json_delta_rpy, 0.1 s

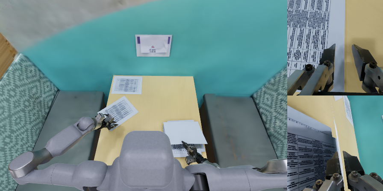R 272 -241 100, 78 54 -33, 38 3 93, 9. L 420 248 52, 40 -46 -79, -76 -65 0, 25. Camera -83 -5 1198, 56 4 -83, 4 -100 -2

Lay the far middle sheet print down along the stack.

{"right": {"position": {"x": -7.2, "y": -0.8, "z": -12.9}, "grip": 0.00}, "left": {"position": {"x": -0.9, "y": 0.2, "z": -1.5}, "rotation": {"roll": 0.1, "pitch": 0.2, "yaw": 0.0}, "grip": 0.30}}
